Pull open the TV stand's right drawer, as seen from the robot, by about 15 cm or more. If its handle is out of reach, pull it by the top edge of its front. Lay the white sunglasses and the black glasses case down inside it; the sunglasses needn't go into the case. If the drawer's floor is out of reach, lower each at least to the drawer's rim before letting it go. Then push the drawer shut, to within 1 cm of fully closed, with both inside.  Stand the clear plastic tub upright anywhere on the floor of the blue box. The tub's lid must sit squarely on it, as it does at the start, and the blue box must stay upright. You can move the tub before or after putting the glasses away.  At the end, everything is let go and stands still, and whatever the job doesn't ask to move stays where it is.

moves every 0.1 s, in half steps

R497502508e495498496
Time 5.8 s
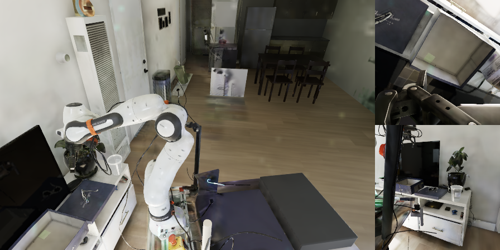C531 R353683445480597484534492406087e484604434

R486504529506502499500e478492489
R471512563512504497500e452486477
R453520605521504495500e418478467
R434532645529504491500e380474461
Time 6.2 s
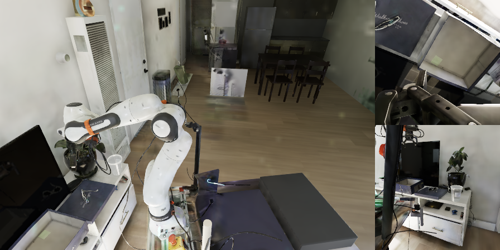C531 R351685452480597489531495405087e479603432

R422548678534502488500e340478468
R416572706535500483500e310488485
R420598729531496478500e289504514
R428626744525494476500e280526550
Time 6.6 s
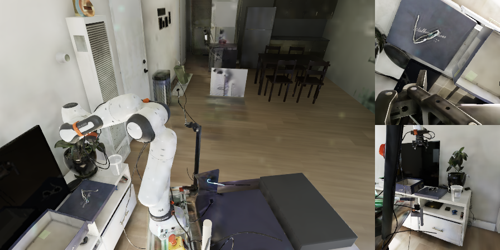C531 R343695481487599504529508405087e458601429

R445598680516494482500e335528550
R456614686510494483500e343546576
R470630694507492483500e357564601
R489658718503492485500e366586632
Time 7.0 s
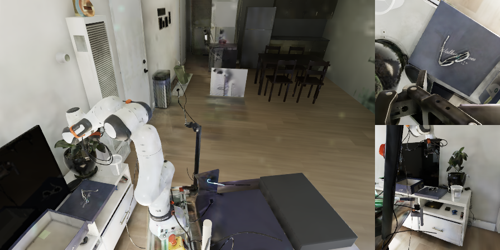C531 R341714508497600509531509405087e436607439

R493624668500492490500e403572610
R504642667496494492500e418586626
R513648658492494497500e439598634
R525658662492494501500e457608644
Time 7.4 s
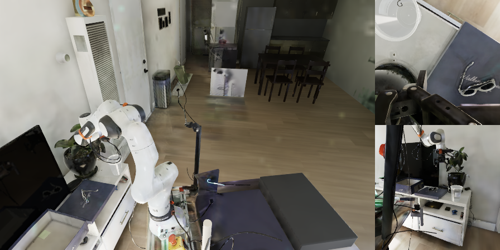C531 R346737532503600506532505405087e425618456

R540662658490496503500e475614646
R542648640491498506500e490610632
R529616610492498507500e500596604
R507574575495496506500e504570572
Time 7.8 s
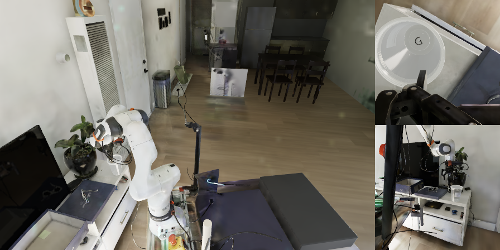C531 R356758549503600500531500405087e423631473

R489532546498494506500e502542541
R477504525501494506500
R475492517502494504500
R481488513502496504500
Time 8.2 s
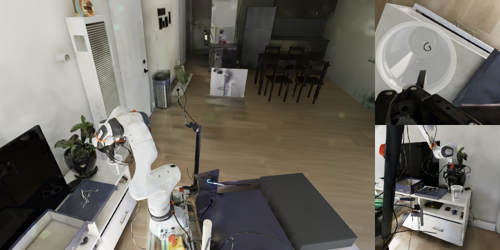C531 R356763553501600499531499405087e423636478

R486492512
R492494511
R493496510
R495500506
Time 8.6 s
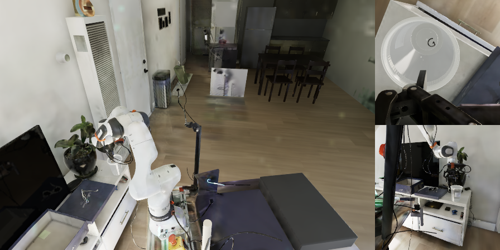C531 R354762554500600500532500405087e423636478

R499502504
hold
hold
hold
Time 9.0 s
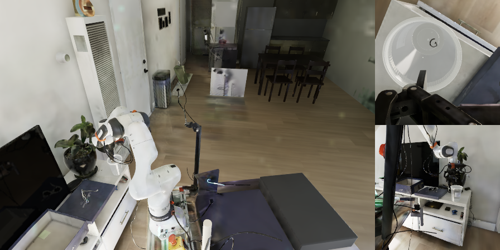C531 R354763554500600500533500405087e423636478

hold
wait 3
R503514500501500498460
R506530499501500498460
R508546499500500500460
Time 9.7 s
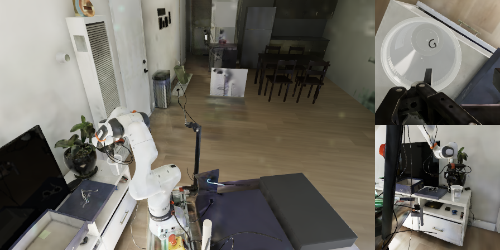C531 R354764554500600500533499406074e423637478

R509554501500500500460
R506548505502500501460
R505538506502500501469
R501526508502500501479
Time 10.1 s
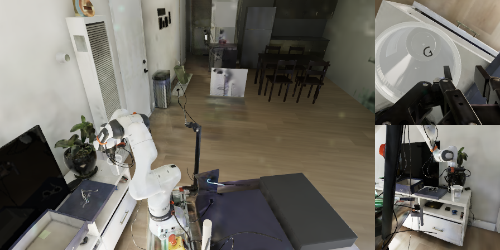C531 R356771553501600498533498406033e422640480

R500518507504500501489
R499512509
R500508507
R500504507
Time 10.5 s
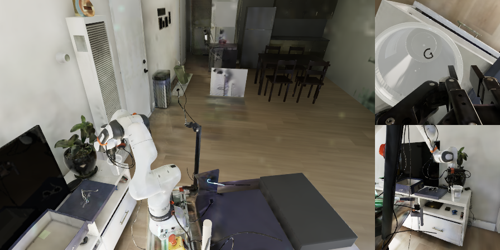C531 R356773554500600499533499406022e422641481

R501502506
R501502506
R501502506
R502502504
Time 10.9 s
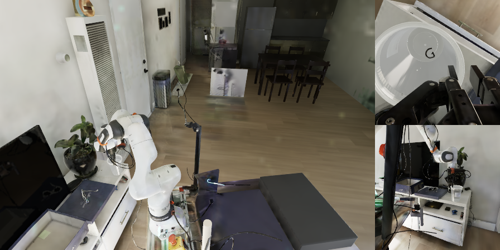C531 R355773554500600499533500406022e422641481

R503502502
hold
hold
hold
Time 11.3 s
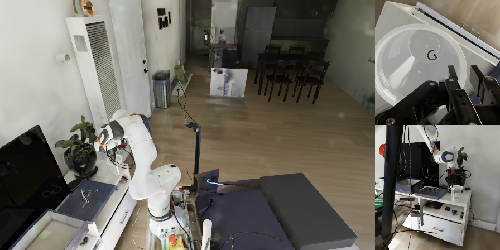C531 R356773555500600500533500406022e421641481

hold
R501500498498502499478
R501500498497502500478
R501500498497502500481
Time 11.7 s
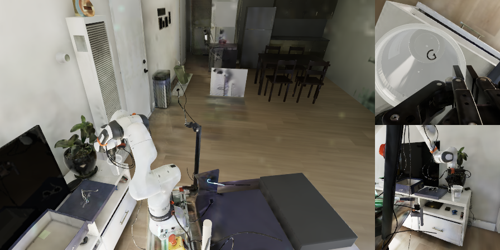C531 R356773555500600501534500406010e421641481

R501500498497502500491
R500500497497502500491
R500500497497502500492
hold
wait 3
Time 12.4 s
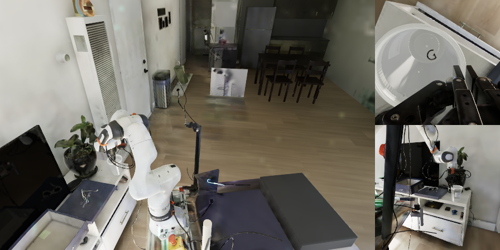C531 R356773555500600500533500406009e421641481

hold
hold
hold
hold
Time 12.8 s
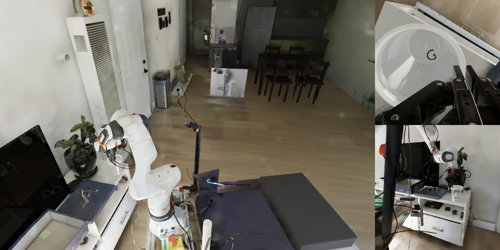C531 R356773555500600500533500405009e421641481

R500462497
R498422496
R494372481
R490330466
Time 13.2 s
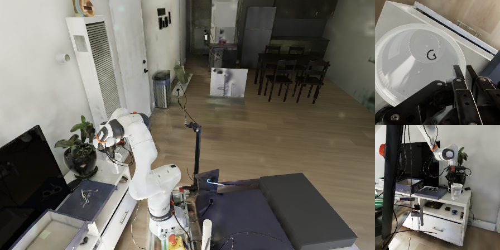C531 R355765554500600498532498405009e423637479

R487310436
R489310413
R489340376
R488370350504500501492
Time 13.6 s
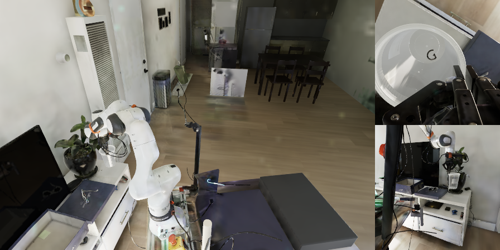C531 R349739544499600498533498406009e427624468

R484414325
R484444312
R483470309506500502492
R483484314506500505492
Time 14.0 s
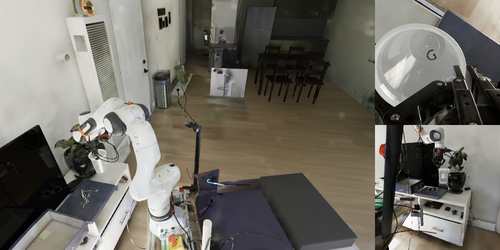C531 R342731517500600497533497406009e430614455

R481490320510502507492
R479492326509502509492
R478490327510502510492
R474490330510502510492
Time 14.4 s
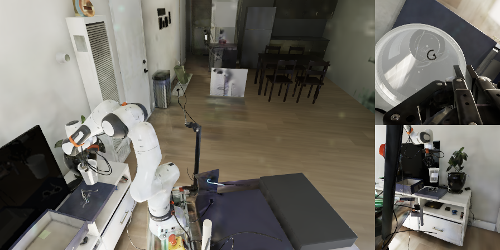C531 R336732489499600497534497406009e431610445

R474488330510502510492
R472490331509502511492
R470490334509502511492
R469490336507502510492
